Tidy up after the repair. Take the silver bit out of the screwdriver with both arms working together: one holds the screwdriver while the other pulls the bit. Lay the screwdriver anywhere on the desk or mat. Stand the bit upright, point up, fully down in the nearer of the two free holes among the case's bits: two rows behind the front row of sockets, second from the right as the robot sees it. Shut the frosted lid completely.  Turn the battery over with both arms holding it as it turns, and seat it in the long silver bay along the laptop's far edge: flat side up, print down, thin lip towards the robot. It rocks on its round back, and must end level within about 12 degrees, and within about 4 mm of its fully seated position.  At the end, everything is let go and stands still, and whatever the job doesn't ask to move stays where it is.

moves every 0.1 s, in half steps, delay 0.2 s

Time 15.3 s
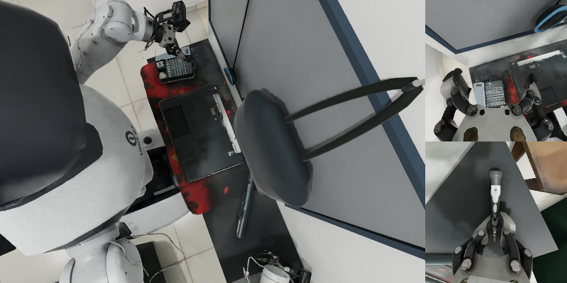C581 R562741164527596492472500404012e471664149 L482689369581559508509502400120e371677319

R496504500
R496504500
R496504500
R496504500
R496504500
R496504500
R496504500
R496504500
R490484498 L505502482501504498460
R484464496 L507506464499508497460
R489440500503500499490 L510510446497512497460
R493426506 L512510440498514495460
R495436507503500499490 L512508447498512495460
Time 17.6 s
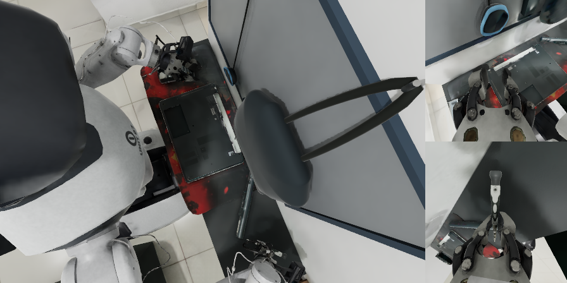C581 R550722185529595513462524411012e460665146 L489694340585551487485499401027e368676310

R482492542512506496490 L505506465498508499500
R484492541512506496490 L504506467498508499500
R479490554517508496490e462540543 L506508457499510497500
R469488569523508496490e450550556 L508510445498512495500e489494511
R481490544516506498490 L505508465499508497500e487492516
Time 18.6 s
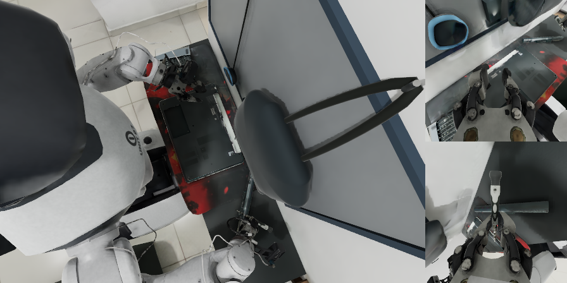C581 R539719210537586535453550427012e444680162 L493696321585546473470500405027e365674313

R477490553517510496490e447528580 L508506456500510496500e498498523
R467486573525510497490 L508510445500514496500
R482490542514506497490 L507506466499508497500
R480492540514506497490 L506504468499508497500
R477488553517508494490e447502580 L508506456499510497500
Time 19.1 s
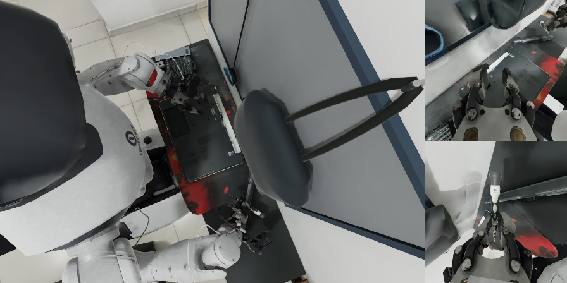C581 R532718225542578545449562440012e431685179 L494698309583543465461500408027e365674315

R466488571523510496490e436496600 L510508446498512495500
R479492543515506499490 L509504467497508497500e506504517
R480492540513506499490 L507506466499508497500e507504522
R476490551519508496490e450480569 L508508458501510496500
R469488563523510496490e442472572 L509508450499512497500
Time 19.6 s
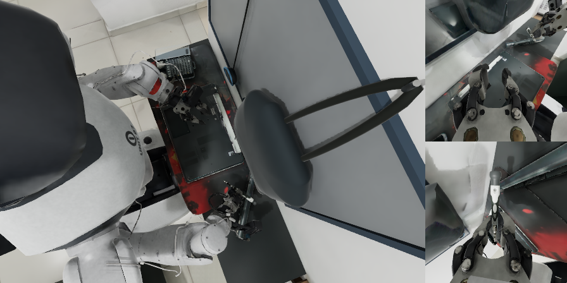C581 R526716237547571553448571452012e420685194 L496699300581540458454500411027e367675316

R480494540513508499490 L507504466499508497500
R483494532511506500490 L506502472499506497500
R487494529510506497490 L506504474499506497500
R484494530511504498490 L506504474499506497500e509506514
R487496523509504499490e482490486 L506502479499506497500e509504516
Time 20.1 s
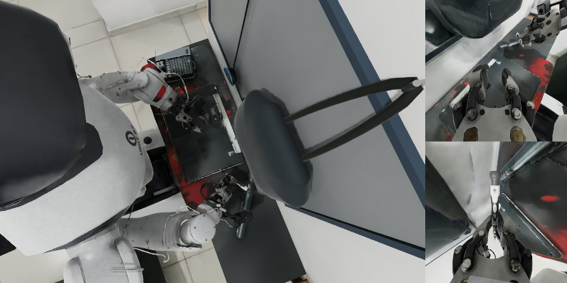C581 R521715249552562559447577465012e411680205 L498701291579538452448501415027e369676318

R491496518507504498490e487494473 L504504484
R490500513 L503502486
R493498512503502499490 L502502488500504500500
R496498509 L504500491
R496498509504502500490e496498477 L503502493
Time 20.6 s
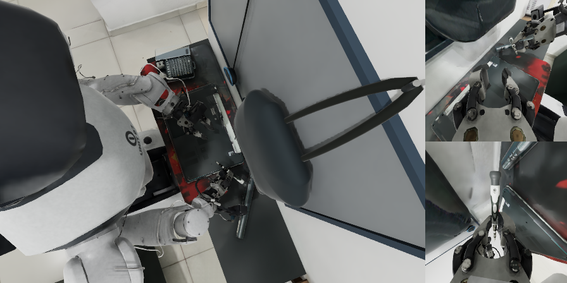C581 R518714254554557561447580472012e407677205 L499701287578537449445501417027e371677319

R496496509e497500469 L502502490501502498500
R495500507501500498490 L502502490
R499498504 L502500494
R500500500
hold
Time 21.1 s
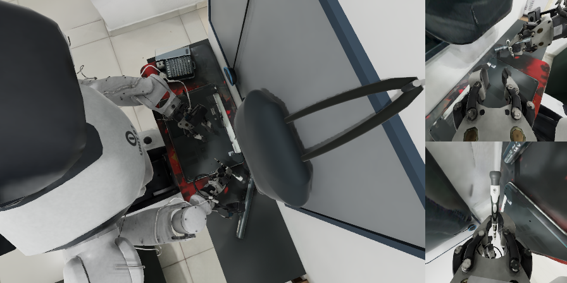C581 R517713257555555563447581475012e406677202 L499702285577536448443502418027e372678319

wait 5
L501504487
L501508475
L501510460
L500512455
L499510459
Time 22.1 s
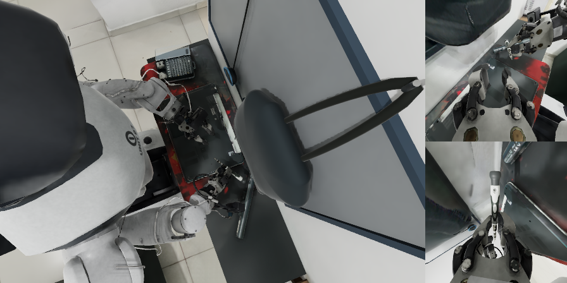C581 R517713257555555562447581475012e405677202 L500703282577536448444502417027e372678318

L497506475
L496506481
L499506480
L499506480
L498504484
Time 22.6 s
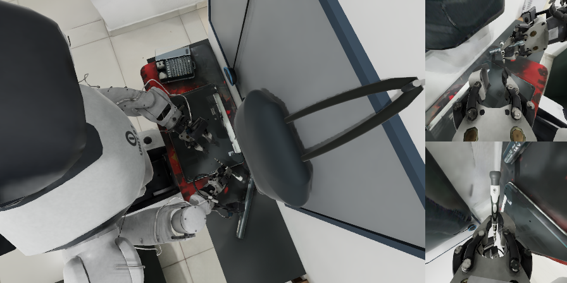C581 R517713257555555562447581475012e405677202 L500704275577536448443502418027e373678315

L499506487
L499506487
L499504487
L499504487
L499502491
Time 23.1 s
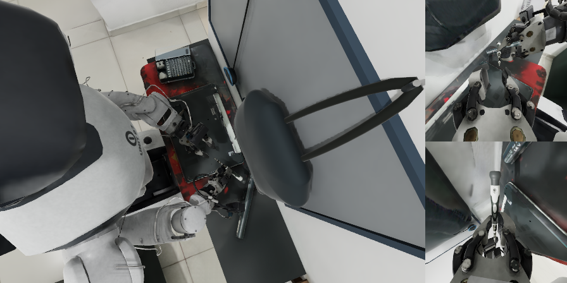C581 R517713257555555562447581475012e405677202 L500705271577536448443502418027e373679313

L500502496
hold
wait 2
L504504495500500500491
L510508491500500500491
L513508490500500500494
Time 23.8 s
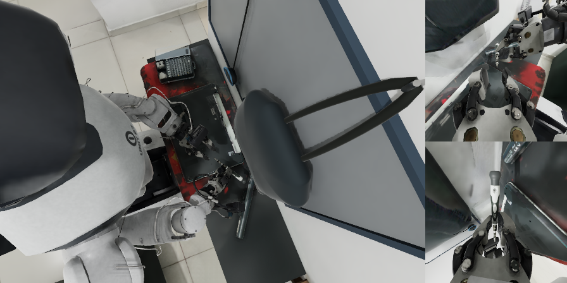C581 R517713257555555562447581475012e405677202 L500706269577536448443502418025e373679312

L512506492
L509506493
L509506493
L509506493
L509504493
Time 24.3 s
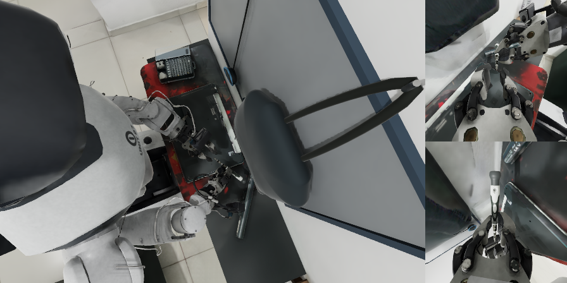C581 R517713257555555562447581475012e405677202 L503708267577536448443502418018e376680311

L507502494
L503500497
hold
L500500500500500500481
L500500500500500500482
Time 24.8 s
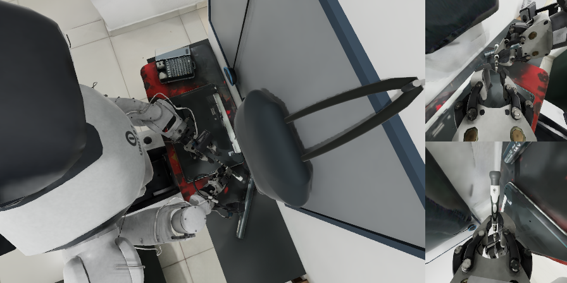C581 R517713257555555562447581475012e405677202 L504709266577536448443502418018e377680311

L500500500500500500492
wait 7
L497498503
L492496505
L485494511
L480492514
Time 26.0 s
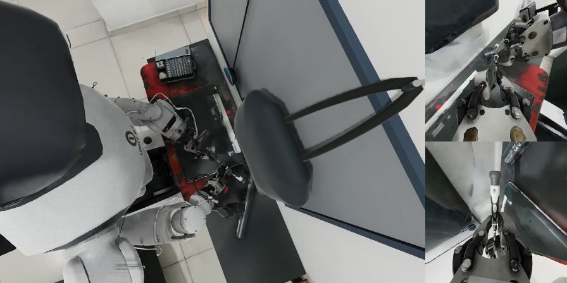C581 R517713257556555562447581475012e405677202 L504709266577536448443502418002e377680311

L486496509
L486496508
L486496508
L486496508
L487496506
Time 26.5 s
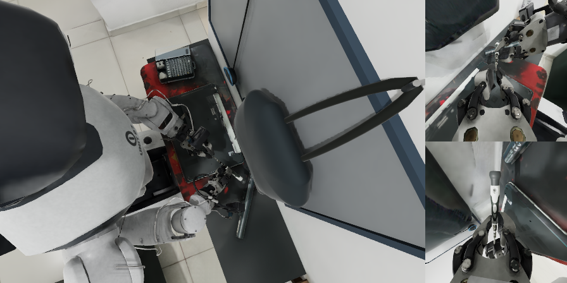C581 R517713257556555562447581475012e405677202 L501707268577536448444502417002e374679312

L487496506
L487496506
L489496506
L493498502
L496500500
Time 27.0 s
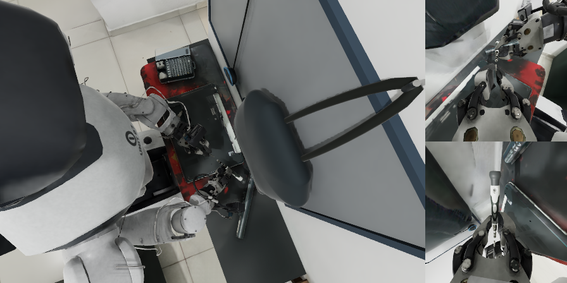C581 R517713257556555562447581475012e405677202 L499706270577536448444502417002e372678313

L496500499
L496500499
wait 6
R497502497494494500490 L494502510500498506498
R496506494488488498490 L487504523501494513498
R494506493481480495490 L481504538505486521498
R490506492476476495490 L478502545507482526498
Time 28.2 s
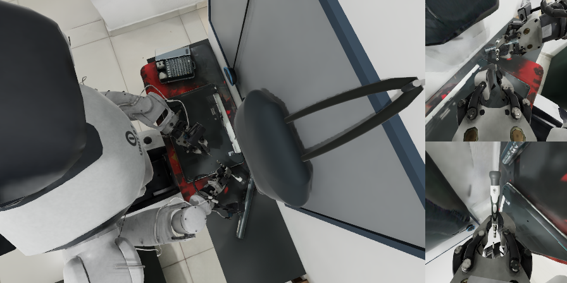C581 R517714256554557562448580471012e406677200 L497706272576539449444500417002e370677313

R491506490474474494490 L477500549506482528498
R493506491474472494490 L479498550504482527498
R492508493474472494490 L481500550504482527498
R492508493472472494490 L485500550506482528498
R490508492472472494490 L489500550507482526498
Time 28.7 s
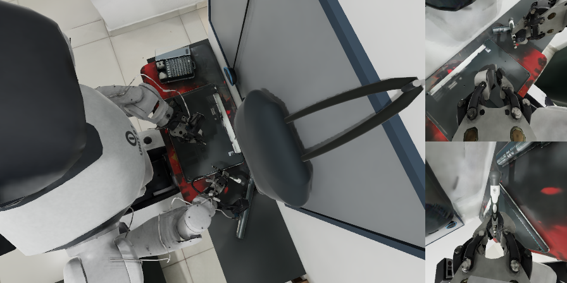C581 R514717253543569558459572444012e415681187 L490708283570560462457492410002e368675308

R491506490475472492490e543508465 L496496548505482526498
R491508490474472494490e540506475 L496498550505482526498
R490508492474474494490 L499496551507480526498
R493508491474474494490 L492498553507482526498
R489510489474472496490 L491496552506482524498
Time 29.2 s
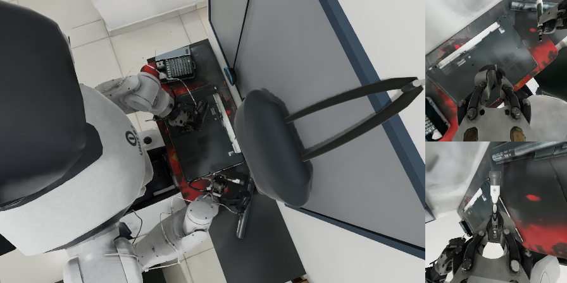C581 R512720250535579550476559423012e425683176 L486710294558577474472489405002e373678303

R491510490472472494490e548502482 L482498553507482526498
R491510490472472494490e542504492 L478498552506482528498e569456883
R488510493475474497490 L458510574516484536498e589402886
R492510488474474496490 L445514592520480542498e598364806
R492510488472474495490 L443514602521478540498e585356717
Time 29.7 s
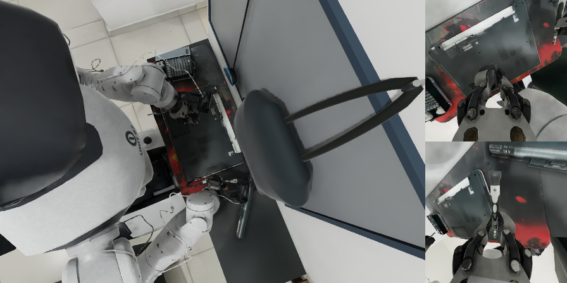C581 R509723246528589536499538408012e438683169 L483708302544588481488485402002e383682326

R492510488472472494490e548498493 L456506592520480531498e562378629
R491514490474472494490e536500501 L464504572513484527498
R488520491474474496490 L465506568511484528498
R494512493484484498490 L481504544506490517498e519446533
R502520488484486496490 L489504550506492511498
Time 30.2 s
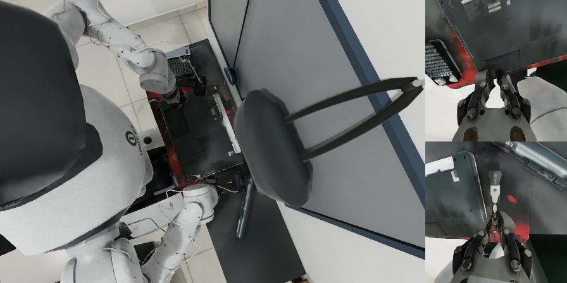C581 R507726243525595519524513404012e453682165 L468711320513599496509495401002e400654374

R495534492484484498490 L482510562505490515498
R492534493486484499490 L481510559505490515498
R497536497492492499490 L487512557503494508498e487458516
R500540500 L487514555502496505498e482452519
R498540499e463516513 L490514560505496504498
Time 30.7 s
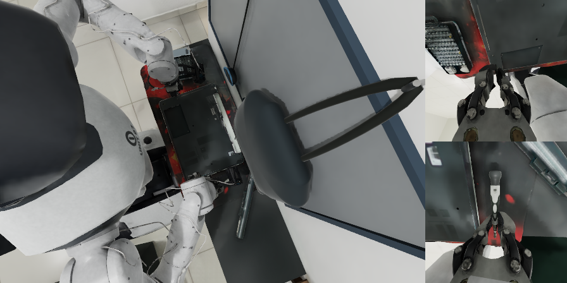C581 R506732241525596510535501406012e464678162 L464712332501600501517500401002e400645379

R494526500e463514512 L495508535
R494514500 L495506528
R500508500 L496508526
R500508500 L495508530
R500506500e480506507 L493506523e493476506
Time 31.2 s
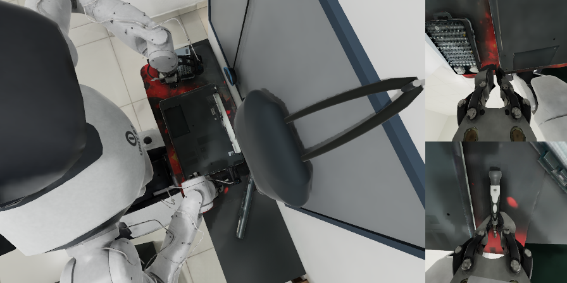C581 R506739241526596509536499407012e458681164 L462715342498600501518501402002e396637382

R498504499e477508508 L497506520e497476507
R496504499 L499504519
R496506499 L501502515
R498504499 L499502514
R499504502 L499504514
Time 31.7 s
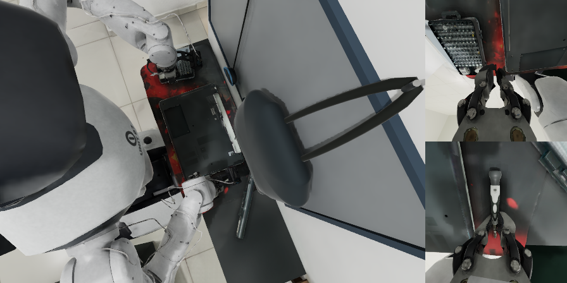C581 R506740241526596509536499407012e455682166 L461717347498600501518502402002e395633383

R500504500e482506508 L498504512
R498504499e482506508 L499502508
R496504499 L500500504
R496504499
R496504499
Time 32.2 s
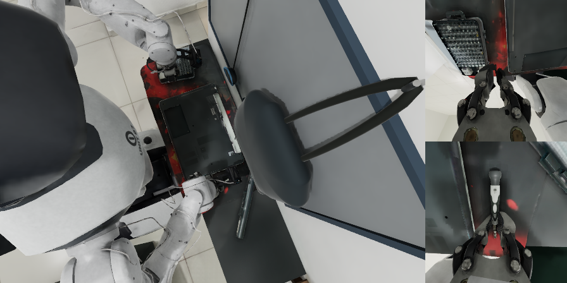C581 R507740241527596509536499407012e453683167 L460717349498600501518502402002e394631383

R496504499
R496504499
R496502499
R496502499
R496504499500500500527 L498504506
R496504499500500500527 L498506512
R496502499499500502521 L495508519
R496504500499500502505 L493510523
R496492500499500502508 L492512525
R497482501499500502507e491504507 L491514524
